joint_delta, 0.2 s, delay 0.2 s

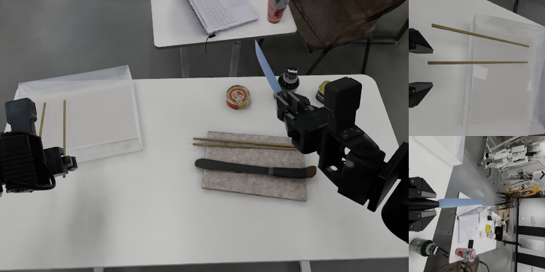R joints -8 -41 7 -133 -63 52 -24, 509 -178 330, 87 33 -37, 36 -93 0, 20. L joints -73 73 -91 -113 136 24 64, 440 321 182, 33 10 -94, 26 -97 -1, 43. Camera 145 -1 873, 47 -2 -88, -2 -100 0

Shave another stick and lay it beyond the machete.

R500500500500500500500480 L519509520501510491508501
